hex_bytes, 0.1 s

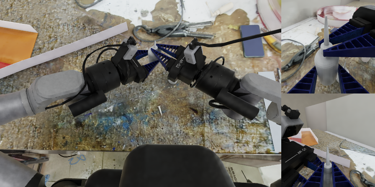R 10 492 284, -82 0 57, 57 1 82, 17. L 8 544 283, 80 29 52, 55 -3 -84, 39. Camera 725, -7 96 27, 100 7 0

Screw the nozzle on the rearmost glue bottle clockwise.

7FF81F8167987EF7F9FFF8057DA8218638017F9FFF
